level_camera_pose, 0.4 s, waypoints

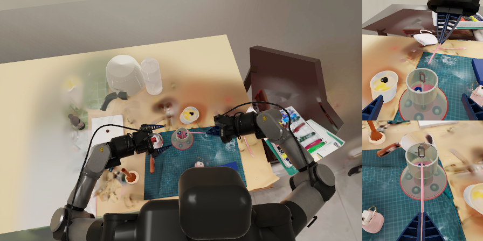R 117 1048 388, -77 64 4, 5 0 100, 2. L -76 1017 361, 88 30 36, 38 2 -93, 88. Camera 1217, -1 92 39, 100 1 0
R529762347423564504505500600002 L481754340588530536538502407088

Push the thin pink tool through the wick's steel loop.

R525762347423564503504499600000
